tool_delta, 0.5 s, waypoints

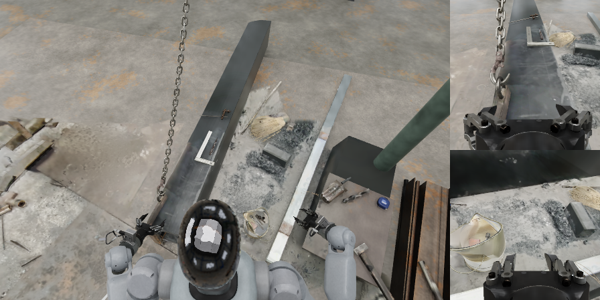R 376 1247 458, -33 72 61, 70 -25 67, 48. L -343 1225 432, 26 57 78, 95 -1 -31, 97. Camera 1382, 0 82 57, 100 0 0

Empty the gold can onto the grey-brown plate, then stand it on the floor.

R563476576523481442500
